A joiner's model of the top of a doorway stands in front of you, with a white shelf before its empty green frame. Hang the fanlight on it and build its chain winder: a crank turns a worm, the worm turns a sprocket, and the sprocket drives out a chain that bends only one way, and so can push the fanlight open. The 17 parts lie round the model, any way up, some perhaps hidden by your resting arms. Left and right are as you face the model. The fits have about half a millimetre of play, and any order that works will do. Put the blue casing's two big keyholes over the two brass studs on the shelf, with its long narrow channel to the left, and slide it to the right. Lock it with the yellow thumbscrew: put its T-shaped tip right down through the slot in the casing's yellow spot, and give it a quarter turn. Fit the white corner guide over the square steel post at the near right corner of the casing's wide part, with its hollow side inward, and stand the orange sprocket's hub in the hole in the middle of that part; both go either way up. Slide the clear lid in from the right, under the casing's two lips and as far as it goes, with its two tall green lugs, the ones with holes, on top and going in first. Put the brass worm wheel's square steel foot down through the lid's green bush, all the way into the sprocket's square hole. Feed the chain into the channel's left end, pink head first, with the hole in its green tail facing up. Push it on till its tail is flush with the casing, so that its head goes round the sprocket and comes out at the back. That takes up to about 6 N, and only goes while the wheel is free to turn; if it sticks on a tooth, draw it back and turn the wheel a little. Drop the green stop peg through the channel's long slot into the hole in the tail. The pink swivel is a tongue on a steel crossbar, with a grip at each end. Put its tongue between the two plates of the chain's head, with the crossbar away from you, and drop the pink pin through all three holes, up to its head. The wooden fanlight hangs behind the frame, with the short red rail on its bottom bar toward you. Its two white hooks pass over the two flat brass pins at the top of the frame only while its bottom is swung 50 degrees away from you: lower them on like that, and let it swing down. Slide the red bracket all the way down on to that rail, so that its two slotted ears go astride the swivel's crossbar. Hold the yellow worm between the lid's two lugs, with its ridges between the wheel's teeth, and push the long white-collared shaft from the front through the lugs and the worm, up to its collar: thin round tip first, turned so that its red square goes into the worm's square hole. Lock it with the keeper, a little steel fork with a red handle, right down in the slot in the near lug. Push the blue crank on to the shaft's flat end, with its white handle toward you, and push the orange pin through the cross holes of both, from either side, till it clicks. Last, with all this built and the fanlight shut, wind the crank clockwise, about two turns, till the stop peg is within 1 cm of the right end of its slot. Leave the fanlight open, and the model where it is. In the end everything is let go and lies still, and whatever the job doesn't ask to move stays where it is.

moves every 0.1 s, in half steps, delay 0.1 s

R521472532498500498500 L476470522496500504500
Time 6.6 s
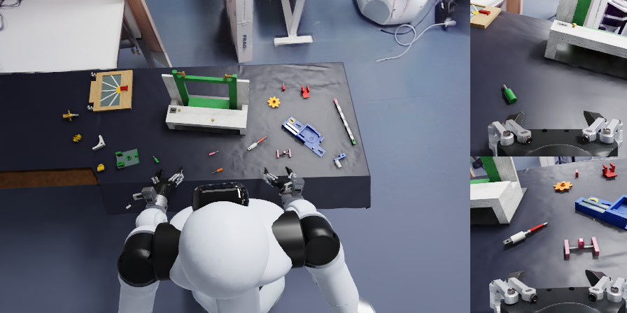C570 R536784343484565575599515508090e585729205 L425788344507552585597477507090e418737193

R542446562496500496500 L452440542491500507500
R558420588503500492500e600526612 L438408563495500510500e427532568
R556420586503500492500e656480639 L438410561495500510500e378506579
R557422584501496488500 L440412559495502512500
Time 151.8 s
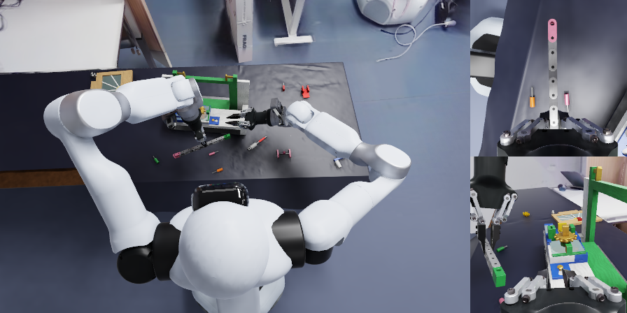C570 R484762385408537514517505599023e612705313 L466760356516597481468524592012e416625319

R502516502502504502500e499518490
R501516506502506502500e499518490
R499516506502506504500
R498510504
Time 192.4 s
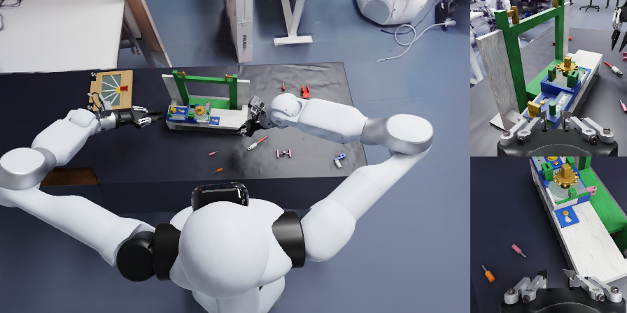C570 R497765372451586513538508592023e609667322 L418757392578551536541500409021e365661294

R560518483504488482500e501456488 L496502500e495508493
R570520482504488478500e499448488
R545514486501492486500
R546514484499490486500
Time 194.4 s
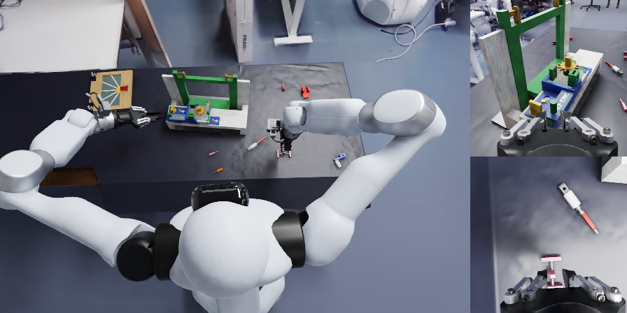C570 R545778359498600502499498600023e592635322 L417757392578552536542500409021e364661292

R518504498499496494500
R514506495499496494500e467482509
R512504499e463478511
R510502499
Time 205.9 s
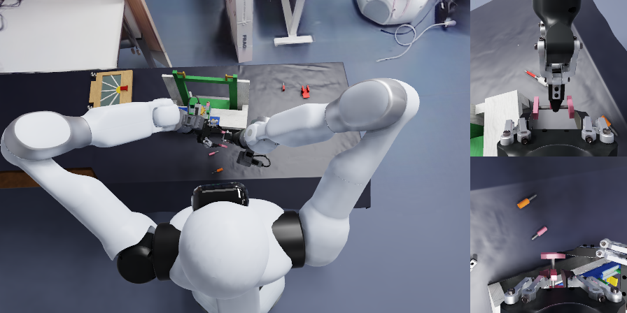C570 R484753361456583534414450508019e570617321 L482753363553584508477523406059e390632308

R526450482
R530440477
R519462486
R505488494
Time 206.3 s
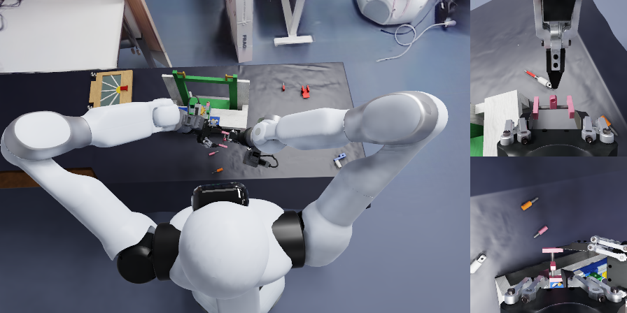C570 R489744358456583534414450508019e576613311 L481753363553584508477523406059e390632308

hold
hold
hold
R501500514508488501500
R501500528516474501500
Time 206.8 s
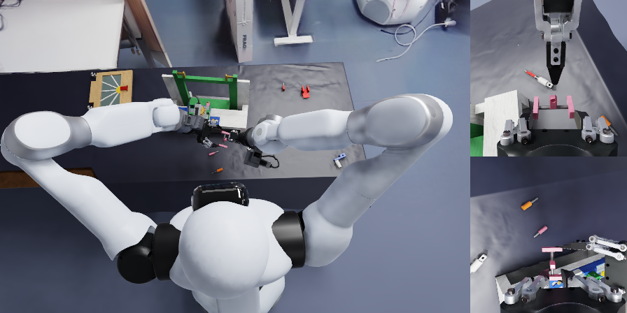C570 R489743358455582535414450506019e578612310 L481753363553584508477523406059e390632308

R506500541518472504500
R506500547518474504500
R506502547518478502500 L499472490508506505490
R506502543516480501500 L498444478515514509490
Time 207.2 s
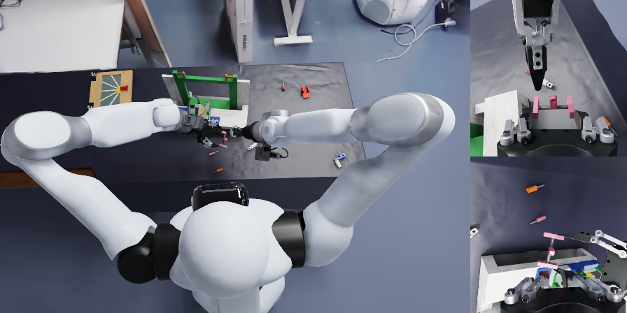C570 R489743366445576535416450478019e580615312 L481752363552585508475524406059e390630306

R505500535514484503500e515518511 L502434476517516510490
R506500543516482503500e517520516 L502434478519518510490
R504500549520478502500 L500430480523520512490
R506502539514488501500 L501448488517514508490
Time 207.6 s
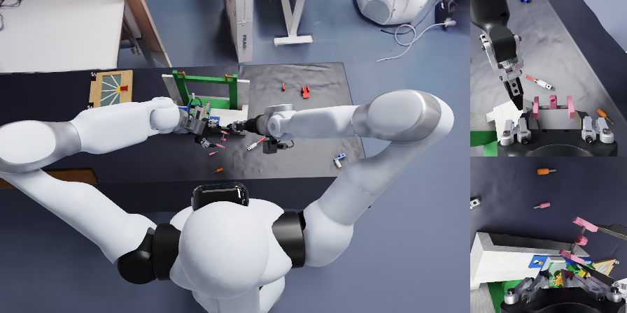C570 R489742372439571535421451462019e582617314 L481740359547587513463533413059e390623298

R504500541514486501500 L499454494517516510490
R504498549520478502500 L494450495521520514490
R508500561526478502500 L497444506525524516490
R509502559526478504500 L497452512522526518490
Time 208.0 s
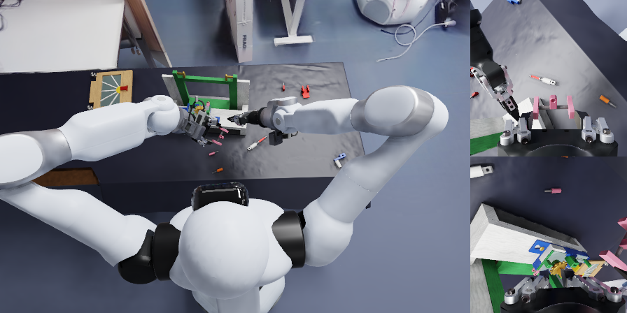C570 R489742381433566535429457445019e582621317 L480730358542589520450540423059e390617290

R507502557526478502500 L494462524522524518490e513482485
R509500559526478502500 L491468533522524518490e513486493
R505500553526478502500e508534525 L490480541520524518490
R507502553528480503500e510536525 L489488549520524520490
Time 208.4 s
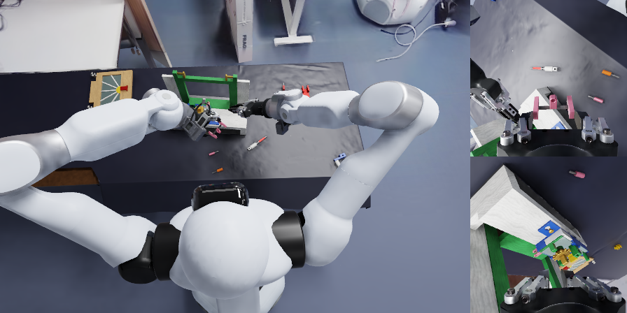C570 R489742392425557534443469424019e582627323 L478723364532590528430543443059e394613288

R504500547528482505500 L489500557520524522490
R504500543528482503500 L488510561518524522490
R506502525516490501500 L488522563516522520490
R505502511 L486528565514520519490
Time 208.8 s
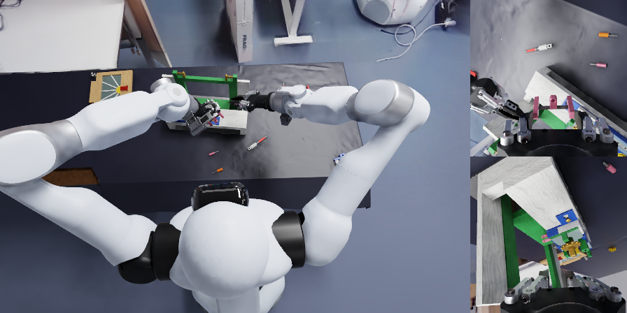C570 R490741400420549534453482414019e583632327 L476724376524590536415537463059e401611293

L490524545509514513490
L492526545507512513490
L489534555509514515490
L489536555509514515490
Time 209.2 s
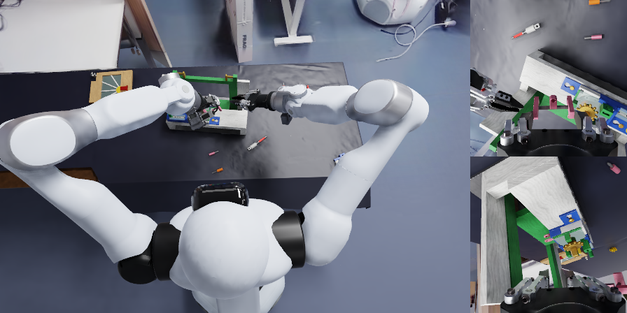C570 R490741400420549534453482414019e583632327 L474729385519590539409531473059e406612299

L489540555509514515490
L491544557509514515490e516534550
L489546555507514515490e509542551
L493546556507512513490
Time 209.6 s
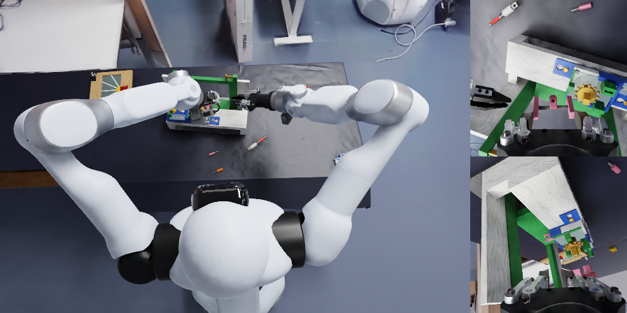C570 R490741400420549534453482414019e583632327 L471739397513589544403521486059e412618310

L495546556507512513490
L491550553507512515490
Re510506499 L489550553505512514490e506554547
Re510506499 L491552553505510513490e498562546
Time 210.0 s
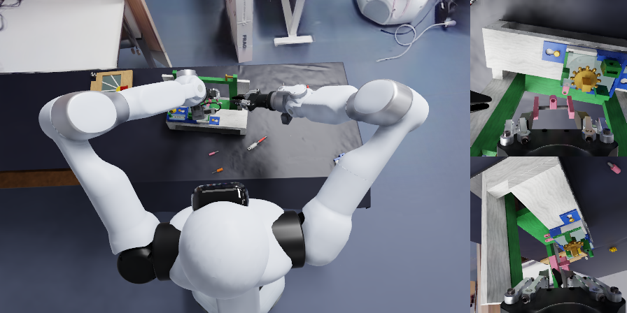C570 R490741400419549534453482413019e583633327 L470747407508588547401512495059e416624318

L495552554505510511490
L498548548503510510490
L496542540503508508490e503550530
L493536533503506508490e492550525
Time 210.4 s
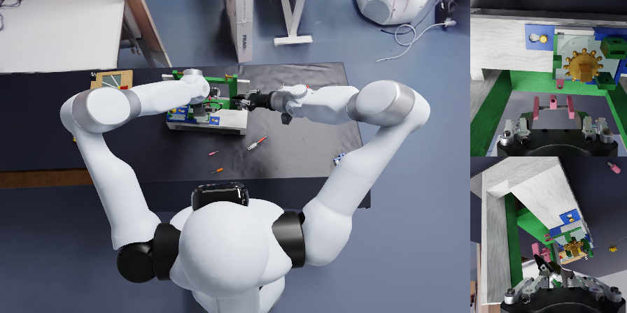C570 R490741400419549534453482414019e584633327 L468757417505587550400504503059e418634326

L498530524502504504490
L502520522502504504490
L503514516
L500512502e479526506
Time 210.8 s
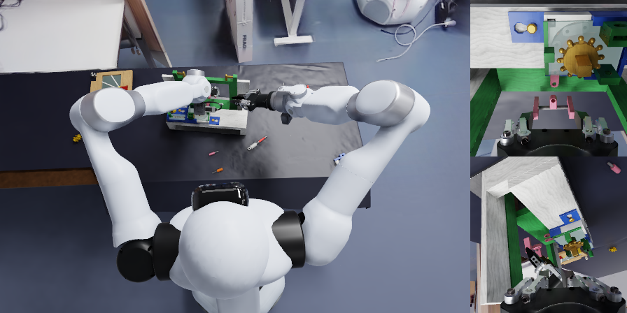C570 R490741400419549534453482413019e584633327 L468763422503586551400500506059e416642330

L497512492500502502490e468526501
L503512486
L505510484
L501508488502502502490
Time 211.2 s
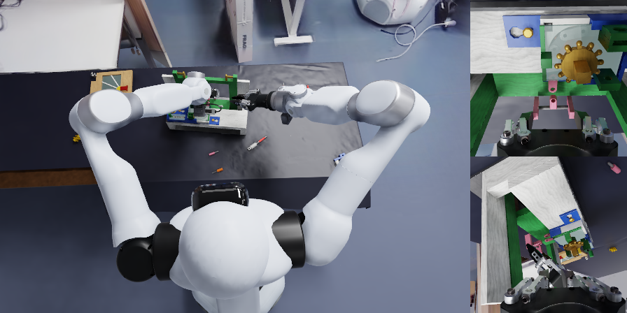C570 R490741400420549534453482413019e584633327 L467765421503586551400499506059e414645330

L499510488e480516500
L501508490e482516500
L505504492
L506500497
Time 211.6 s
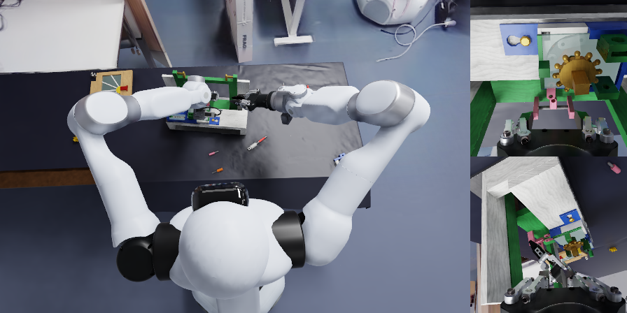C570 R490741400420549534453482413019e584633327 L466766419502586552400498507059e411647330

hold
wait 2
L502498500498502500490
L502498500
L502494504498500498490
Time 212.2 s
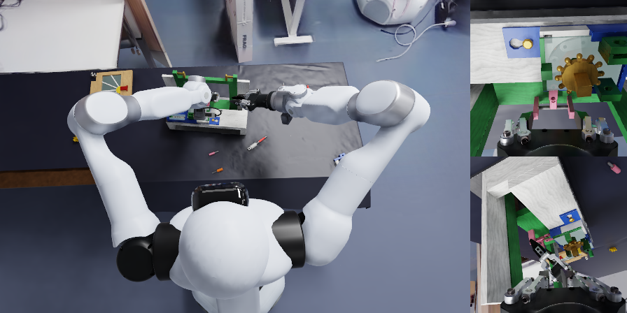C570 R490741400420549534453482413019e584633327 L467766419502586551400498508059e411648330

L504496502e488512499
L502496500e484514499
L500502496
L501502492
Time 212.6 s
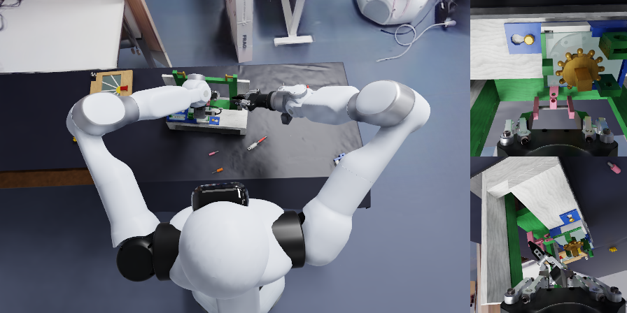C570 R490741400420549534453482413019e584633327 L467765419503586551400499507059e410649330

L499502492
L499500494
L498500496
L499500492e486510497
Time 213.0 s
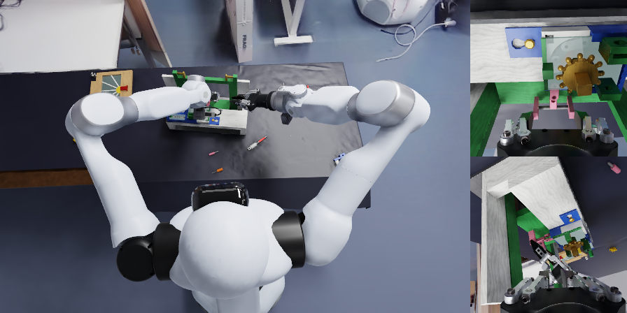C570 R490741400420549534453482413019e584633327 L467766418503586550400499508059e409649330

L499500490e482510496
L501502486
L501502486
L499500492
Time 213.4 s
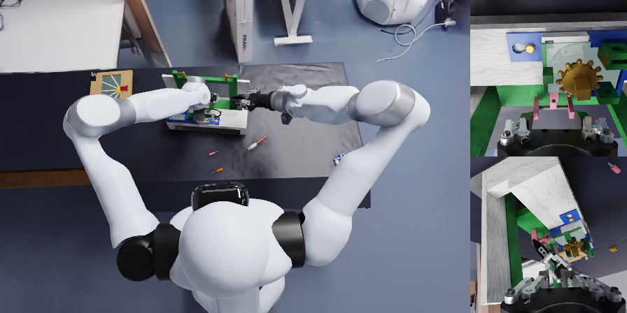C570 R490741400420549534453482413019e584633327 L467766416503586550400499507059e407650329

L498500496
hold
hold
hold
L498500500498502500515
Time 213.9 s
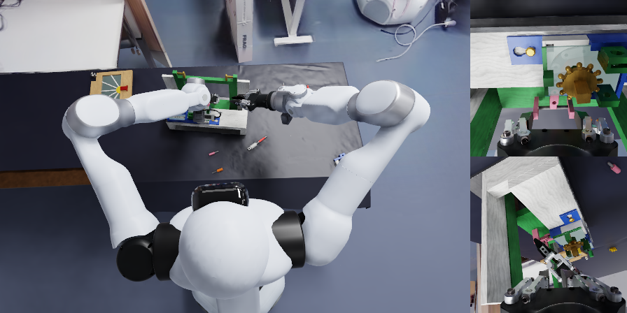C570 R490741400420549534453482413019e584633327 L467766416503586550400499508059e406650329

L500500500498502500515
L498500502500500500512
hold
hold
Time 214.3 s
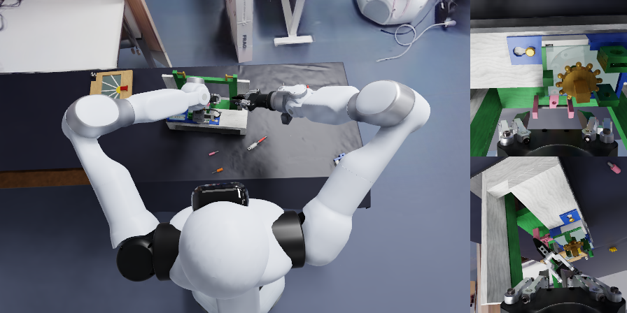C570 R490741400420549534453482413019e584633327 L467766416504587550400499508072e406649329

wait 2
L500470482
L497440466500498498500
L503432466499488486500
L505444470496480474500
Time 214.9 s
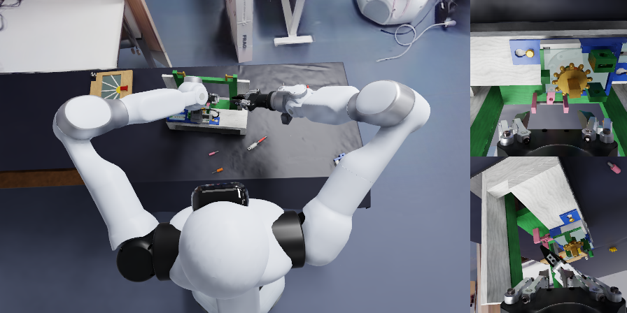C570 R490741400420549534453482413019e584633327 L466757411505587550400503504072e401646324

L501456472497478470500
L500458474497476470500
L505462470495476469500
L503462472495478469500
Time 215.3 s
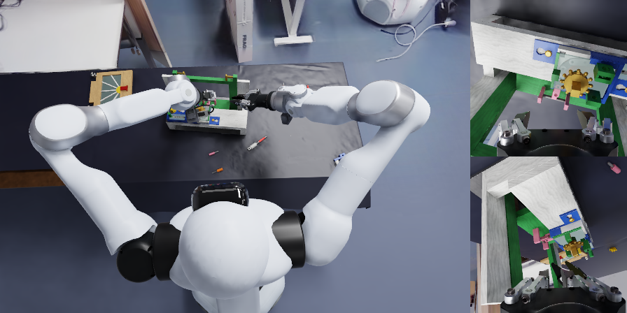C570 R490741400420549534453482413019e584633327 L465750406514586549403522488072e391645317

L501468470495478469495
L501472470495476469494
L503476466491478469490
L503476464491478469493
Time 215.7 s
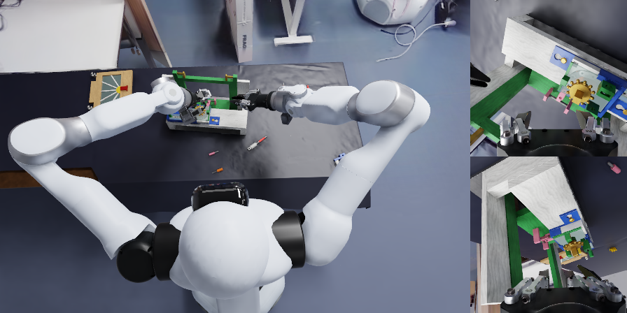C570 R490741400420549534453482413019e584633327 L464743400526584547416543468066e380647308

L499480466491478471491
L501484464489478471494
L501488466489478471491
L499494464487480471493
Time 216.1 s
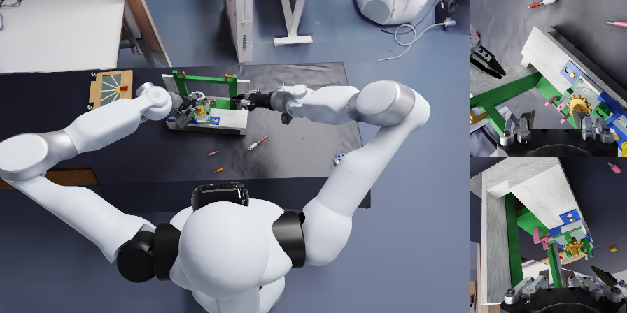C570 R490741400420549534453482413019e584633327 L463739394535581546433556452056e372652300

L500502460485480470490
L497502464487478471493
L500508462485480470490
L500512460483480470493
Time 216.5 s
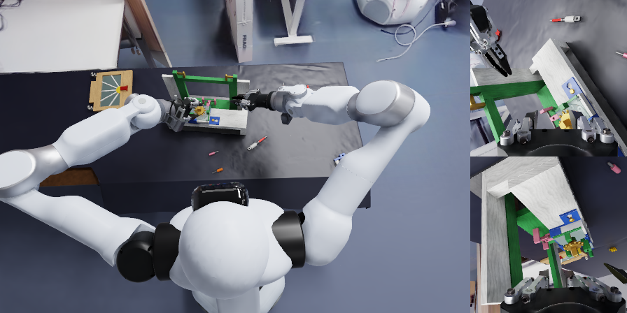C570 R490741400420549534453482413019e584633327 L462740387544578544452562438046e365657292

L498516462483480470491
L498518462482480472494
L496524461480480472491
L498530462478482472494
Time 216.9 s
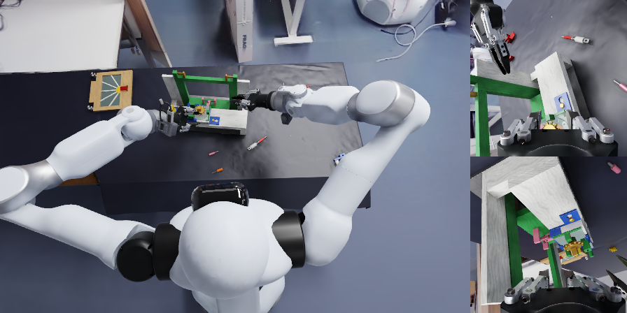C570 R490741400420549534453482413019e584633327 L461743380554573542475561425036e360663284

L498536462476482474494
L498540462476482474500
L496546461476484474500
L494552461476484474500
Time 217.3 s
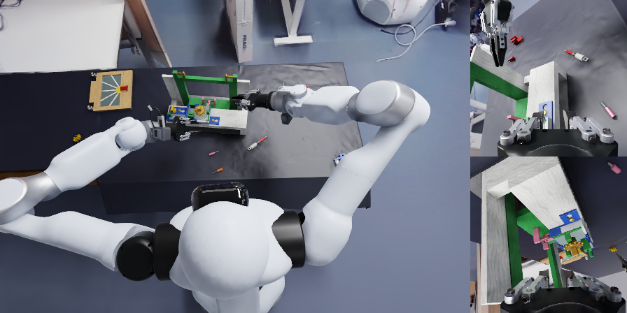C570 R490741400420549534453482413019e584633327 L460749373563568538497551414030e357669278

L493556467476482474500
L493560467474484474500
L491568467472484475500
L489572471472484477500
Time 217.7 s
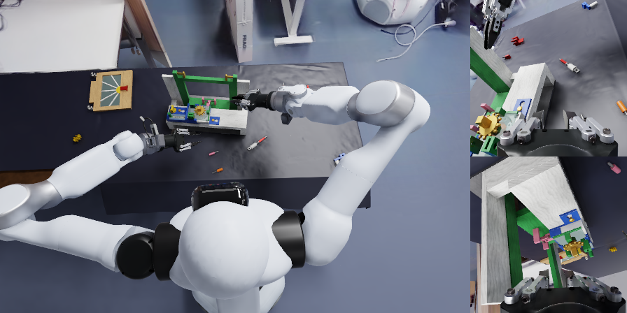C570 R490741400420549534453482413019e584633327 L459762365572560535518532407030e356674275

L493572471474486478500
L494568477478488482500
L494558481481492486500e508510527
L495544487485494489500
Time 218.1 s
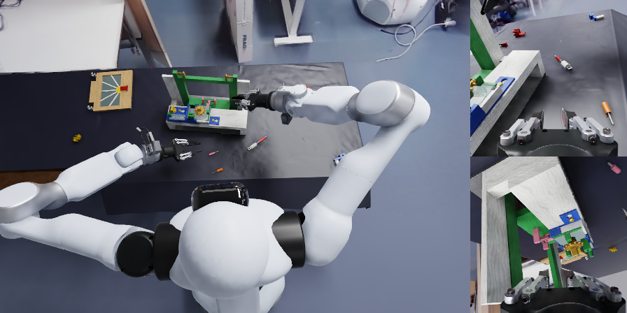C570 R490741400420549534453482413019e584633327 L458773361577555532528515405030e357678277

L495538491487494493500
L497532492488496495500
L501526492492498495500
L501520494494498495500
